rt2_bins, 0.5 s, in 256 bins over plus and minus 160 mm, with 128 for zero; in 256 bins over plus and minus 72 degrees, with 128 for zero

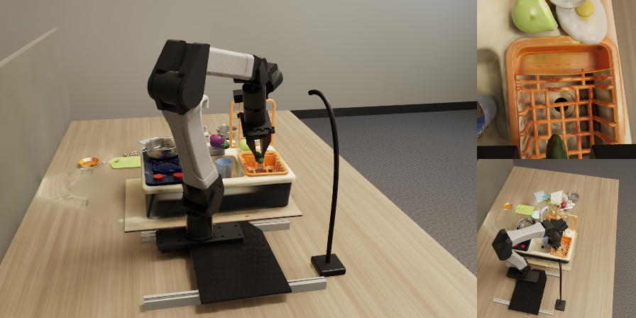R 162 -182 148, 34 -15 -93, -13 -99 11, 12. Camera -903 115 597, 90 -20 -38, -22 -98 1

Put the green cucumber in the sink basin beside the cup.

0 139 204 120 136 117 139 255
